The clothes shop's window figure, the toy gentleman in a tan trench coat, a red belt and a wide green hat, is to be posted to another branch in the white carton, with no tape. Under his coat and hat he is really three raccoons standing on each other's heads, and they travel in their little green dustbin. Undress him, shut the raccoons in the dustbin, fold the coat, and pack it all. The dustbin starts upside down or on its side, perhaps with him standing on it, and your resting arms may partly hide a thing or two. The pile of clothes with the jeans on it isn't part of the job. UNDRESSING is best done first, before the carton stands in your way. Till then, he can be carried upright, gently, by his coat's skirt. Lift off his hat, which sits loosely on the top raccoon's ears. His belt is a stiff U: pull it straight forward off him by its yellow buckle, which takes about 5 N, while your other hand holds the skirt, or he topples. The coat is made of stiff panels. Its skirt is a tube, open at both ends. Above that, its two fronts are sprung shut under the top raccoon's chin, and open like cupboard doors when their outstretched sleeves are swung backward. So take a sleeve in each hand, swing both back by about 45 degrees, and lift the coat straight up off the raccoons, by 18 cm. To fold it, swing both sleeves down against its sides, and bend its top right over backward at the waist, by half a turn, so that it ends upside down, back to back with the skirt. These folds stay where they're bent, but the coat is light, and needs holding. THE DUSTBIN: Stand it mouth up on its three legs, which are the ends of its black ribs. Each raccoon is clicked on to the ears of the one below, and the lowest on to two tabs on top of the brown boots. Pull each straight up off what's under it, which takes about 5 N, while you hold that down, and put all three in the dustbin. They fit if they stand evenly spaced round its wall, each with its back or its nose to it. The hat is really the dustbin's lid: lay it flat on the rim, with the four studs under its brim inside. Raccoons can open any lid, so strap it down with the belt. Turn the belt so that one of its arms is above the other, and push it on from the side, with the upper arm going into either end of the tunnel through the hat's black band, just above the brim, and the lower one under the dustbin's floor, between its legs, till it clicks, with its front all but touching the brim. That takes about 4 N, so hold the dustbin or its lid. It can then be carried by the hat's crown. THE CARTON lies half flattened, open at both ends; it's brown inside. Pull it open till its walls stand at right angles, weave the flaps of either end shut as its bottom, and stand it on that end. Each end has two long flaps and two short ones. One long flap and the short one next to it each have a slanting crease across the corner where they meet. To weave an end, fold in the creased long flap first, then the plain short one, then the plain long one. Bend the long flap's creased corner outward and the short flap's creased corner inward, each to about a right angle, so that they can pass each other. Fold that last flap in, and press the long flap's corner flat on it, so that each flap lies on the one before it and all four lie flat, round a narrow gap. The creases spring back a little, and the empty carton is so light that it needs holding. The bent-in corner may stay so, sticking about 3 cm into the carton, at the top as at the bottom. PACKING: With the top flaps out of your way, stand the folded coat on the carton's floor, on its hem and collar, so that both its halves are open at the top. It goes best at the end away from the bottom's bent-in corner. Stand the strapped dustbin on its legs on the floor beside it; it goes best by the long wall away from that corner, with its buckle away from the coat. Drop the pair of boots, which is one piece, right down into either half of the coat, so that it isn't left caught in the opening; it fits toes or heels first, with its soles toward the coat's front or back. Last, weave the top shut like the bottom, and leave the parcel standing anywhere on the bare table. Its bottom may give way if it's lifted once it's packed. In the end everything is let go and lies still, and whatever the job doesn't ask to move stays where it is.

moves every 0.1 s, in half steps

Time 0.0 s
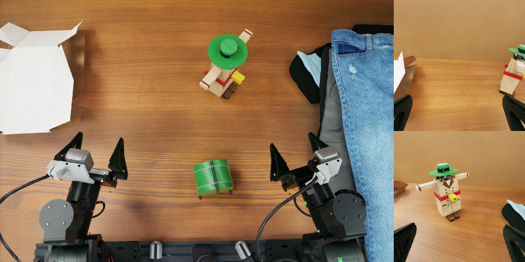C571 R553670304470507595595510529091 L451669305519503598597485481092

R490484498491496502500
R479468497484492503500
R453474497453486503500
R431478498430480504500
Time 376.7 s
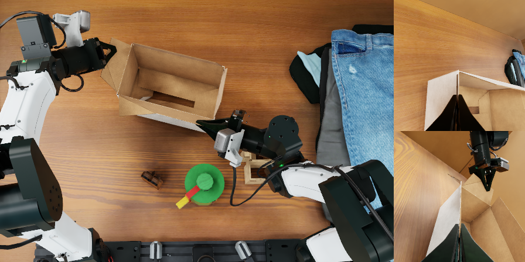C571 R502675315406507534523438575002 L454675362560555558576438480002

R504452515495498509498 L535480510514526504498
R504452515496498511498 L532480510514524504498
R503454513501498510498 L529480510514520504498
R503456513504498507498 L525482511511516504498
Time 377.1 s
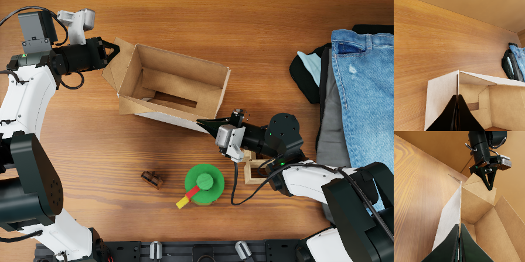C571 R502674316406507534524444579002 L456674362564555554574438474002

R501482504500498503498 L510498502505510503498
R497508497494500499498 L498514494501506502498
R499508496 L499514496
R500506497 L505514496
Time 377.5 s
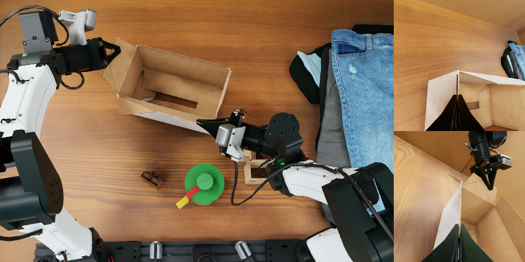C571 R502674316406508534524445580002 L456675362565555553574438473002

R502504499 L503512497
L503510497
L503510497
L503510497
L503510497
L503510497
L502508499
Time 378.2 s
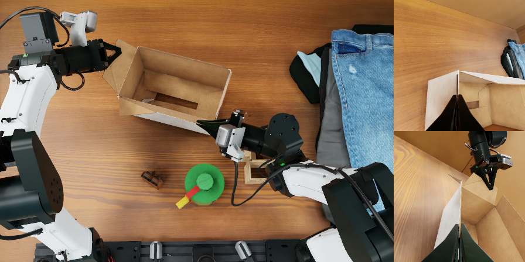C571 R502675315406508534524446580002 L456676361566554552573438472002

L500506500
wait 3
L495496504503498503498
R498496501504500502498 L492488506504494505498
R498496501 L488486507505490506498
R498496501 L484482508506488508498
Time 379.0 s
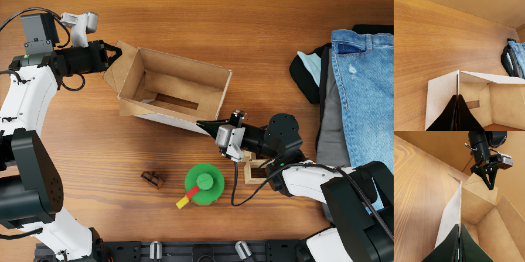C571 R502676315406508534524446581002 L457676361566554552573438471002

R500494500 L484482508505486506498
R501492502 L481480508505484506498
R501494502 L481480508505484506498
R498494501505500503498 L481480508504484505498
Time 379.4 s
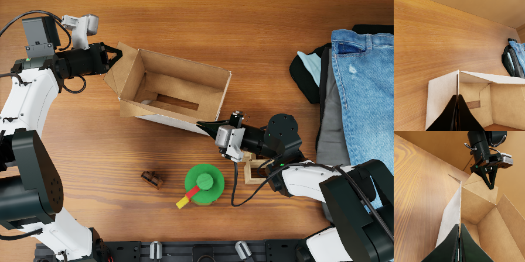C571 R502677315406509534524447581002 L457678361566554552573438471002

R498496501507500502498 L481496511501484504498
R498498501 L481514511497484505498
R500502503 L482516510497486505498
R498506501 L482520510497486505498
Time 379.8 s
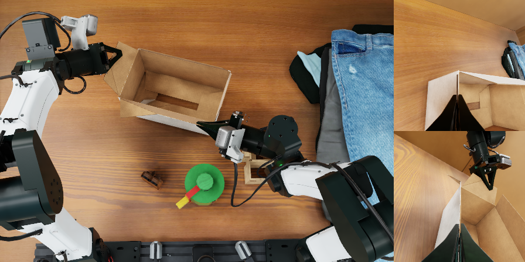C571 R502677315406508534525445580002 L456678361566553554573438472002

R498506501 L482520510495488507498
R500506500 L482520507495488507498
R500506500 L484518508496488508498
R500504500 L482518507496488508498
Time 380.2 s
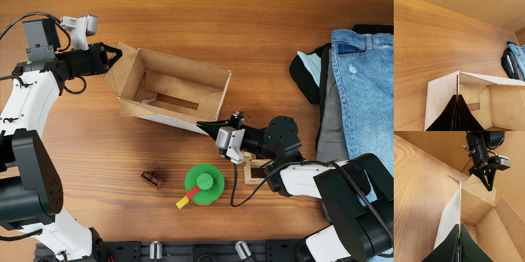C571 R502677315406507534525445580002 L456678361566552554573437472002

R500492503503500500498 L482498513499488508498
R498478504505500503498 L481478518503488510498
R496464508508500504498 L481464518506488510498
R494452515511500504498 L480452519509488511498
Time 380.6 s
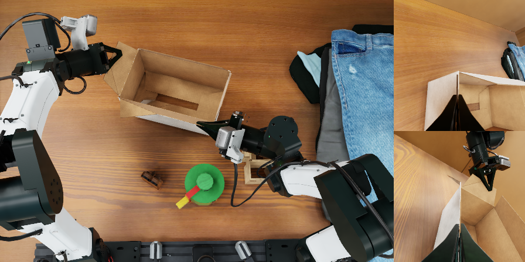C571 R502677315406507534524445580002 L456678361566553554573437472002

R494450515512500505498 L481450521509488511498
R494450515514500507498 L483448520511490509498
R498478504507500502498 L491474511505494506498
R500504497499500498498 L497502500498498501498
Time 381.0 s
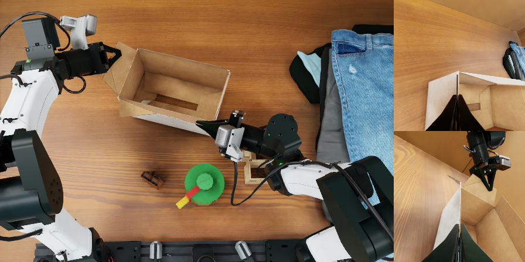C571 R502676316406508533524446581002 L456678361565554554574438473003

hold
L496500501
L496498501
L496498501
L496498501
L496498501
L496498501
L497498503
L496498501
L496498501
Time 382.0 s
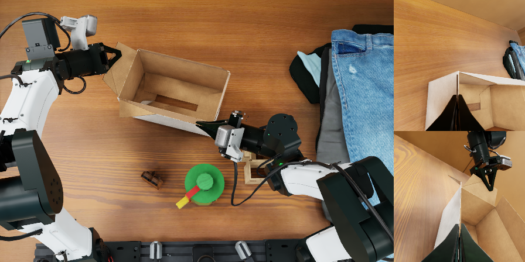C571 R502676315406508533524446581002 L456678361565554554574438473002

L496498501
L497498503
L495498504
L494498502500496503524
L497498503500496503524
L497496503498496501515
L498492504
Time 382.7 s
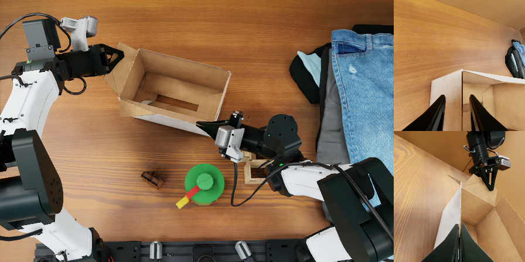C571 R502676315406508533524446581002 L455679361564555554575439473025

L498490504
L498490504
L498474504504498499500
L497460505507498499500
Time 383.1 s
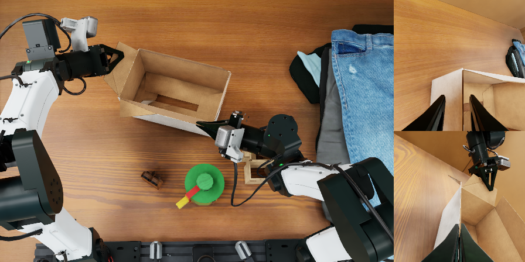C571 R502676315406508533524446581002 L455680361564555553575439473025

L487434503513496500500
L478406505517496502500
L466394497519494507493
L462384492522492513493
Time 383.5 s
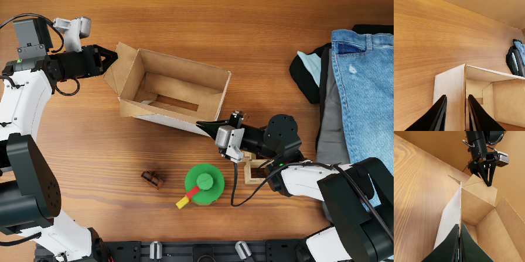C571 R502676315406508533524446581002 L452676358562557554576440476021

L499398480519488529487
L535416470515484540488
L560418468518476558491
L571422467516468570495
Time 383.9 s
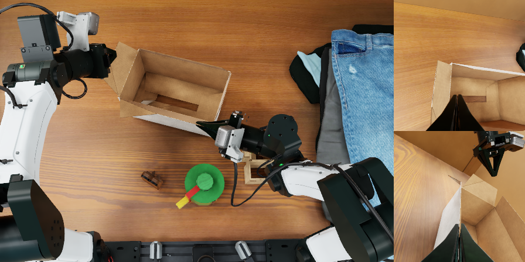C571 R502676315406508533524446581002 L456667354550563559586457474002

L563412479524460569500
L551402489528456565500
L549456490515470550500
L554500489505482535500
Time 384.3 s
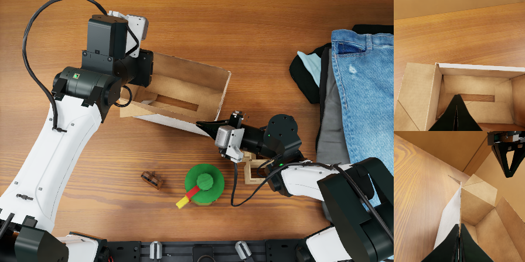C571 R502676315406508533524446581002 L473661348520572566597495477000

L565528487498496517500
L582546486493506504500
L566554497494504499500
L549550511500498497500
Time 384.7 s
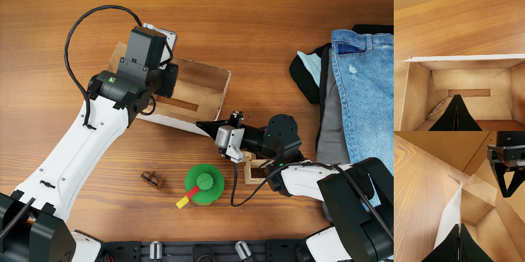C571 R502676315406508533524446581002 L483670346518576562596501470000

L532538526506492498500
L527532532507490496500
L518498556516488494500
L509466573524488491500
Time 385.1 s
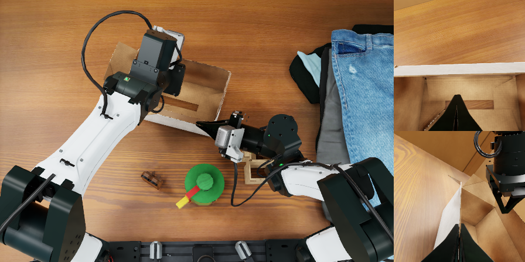C571 R502676315406508533524446581002 L486677352517574565596503471000

L513456578522490489500
L520448577521492488500
L523454572514496488500
L527462566509498489500
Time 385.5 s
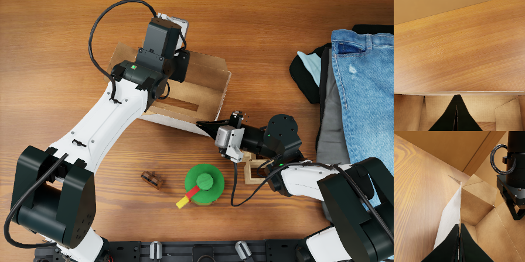C571 R502676315406508534524446581002 L489676362518571568596503472000

L525464568509498489500
L525466568508498491500
L523468564508498491500
L520470559509496489500
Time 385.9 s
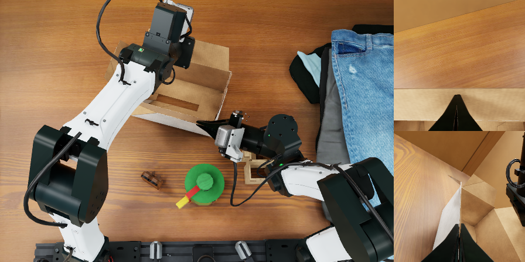C571 R502676316406508534525446580002 L491677370518571568596503472000

L515470542508496491500
L512470529508496491500
L500460500506496492500
L489452475504496492500
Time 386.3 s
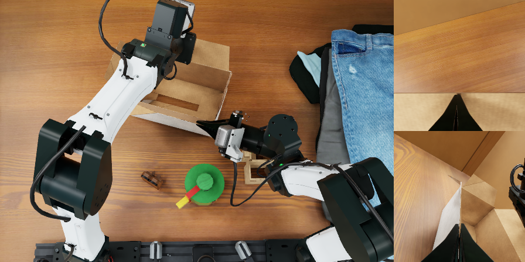C571 R502676316406508534525446580002 L492677372518571568596503472000

R500500500500500500526 L478428448504496492500
R500500500500500500526 L469400429508496491500
R500500500500500500516 L470372423514496488500
L469372419514496488500
